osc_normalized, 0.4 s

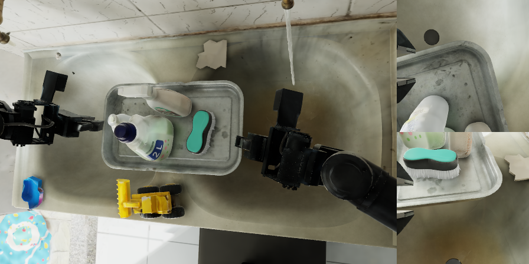R 354 -63 302, 18 56 -81, -12 -81 -58, 33. L 399 371 310, 11 -20 -97, -29 -94 16, 33. Camera 307 -202 1077, 9 32 -94, 4 -95 -32

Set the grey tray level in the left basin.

[0.051, -0.029, -0.001, -0.016, -0.067, 0.114, 0.38, -0.087, 0.032, 0.002, 0.004, -0.011, 0.208, 0.39]
